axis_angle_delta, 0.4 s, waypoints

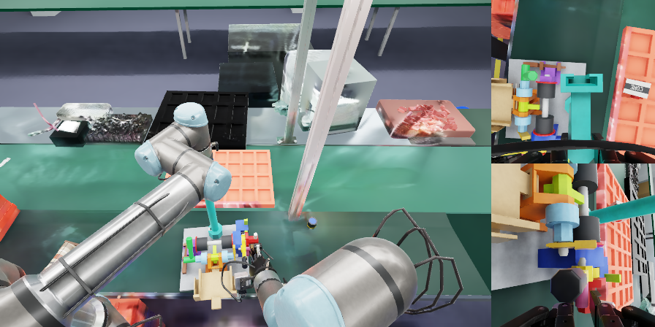R 344 8 94, 79 24 -56, 57 6 82, 21. L 449 164 286, 1 -2 -100, 98 20 1, 29. Camera -59 10 974, 68 4 -73, 5 -100 0

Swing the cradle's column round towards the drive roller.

right position: 0.0 0.0 0.0; rotation: 0.71 -0.64 0.30 0.4; gripper: 2.1
left position: 0.0 0.1 0.0; rotation: -0.01 0.02 1.00 42.6; gripper: 0.0
